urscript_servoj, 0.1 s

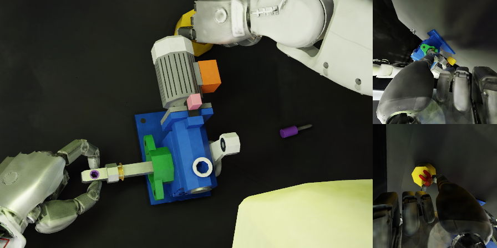R joints 98 -14 -41 57 -126 -17 20, 561 -47 61, 37 -12 -92, -29 -96 1, 28, tips -47 -79 198, -43 -112 197, -22 -77 100, -1 -79 92, 17 -86 81. L joints 0 -67 48 115 -97 -25 -2, 315 132 75, 16 -78 -61, 98 20 -1, 14, tips -42 87 192, -41 109 194, -21 76 100, 0 78 94, 19 84 83. Camera 140 211 900, 29 -24 -93, -3 -97 24
servoj([1.7174, -0.2370, -0.7178, 0.9972, -2.2019, -0.3042, 0.3511]) # right
rq_move(180) # right
set_thumb([-0.047, -0.079, 0.198]) # right
set_index([-0.043, -0.112, 0.197]) # right
set_middle([-0.022, -0.077, 0.100]) # right
set_ring([-0.001, -0.079, 0.092]) # right
set_little([0.017, -0.086, 0.081]) # right
servoj([0.0003, -1.1689, 0.8323, 2.0025, -1.6916, -0.4343, -0.0383]) # left
rq_move(218) # left
set_thumb([-0.042, 0.087, 0.192]) # left
set_index([-0.041, 0.109, 0.194]) # left
set_middle([-0.021, 0.076, 0.100]) # left
set_ring([0.000, 0.078, 0.094]) # left
set_little([0.019, 0.084, 0.083]) # left

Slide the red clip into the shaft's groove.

rq_move(173) # right
set_thumb([-0.047, -0.080, 0.197]) # right
set_index([-0.042, -0.111, 0.197]) # right
servoj([0.0238, -1.1232, 0.8170, 2.0066, -1.7281, -0.4127, -0.0794]) # left
rq_move(255) # left
set_thumb([-0.042, 0.087, 0.193]) # left
set_middle([-0.020, 0.076, 0.100]) # left
